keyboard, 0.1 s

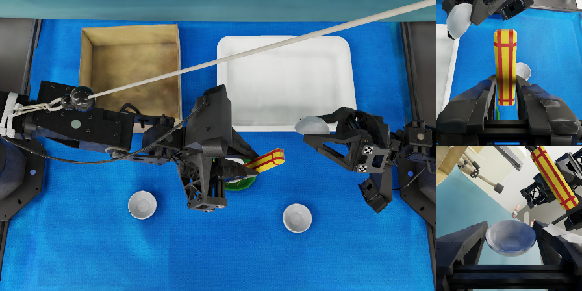R 149 586 197, -99 -1 12, -8 -73 -68, 53. L 52 568 137, 84 54 -6, 0 -10 -99, 21. Camera 798, 0 96 28, 100 0 0

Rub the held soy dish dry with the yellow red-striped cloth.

R> k6 j1 x41 L> a6 f6 s5 j2 x21
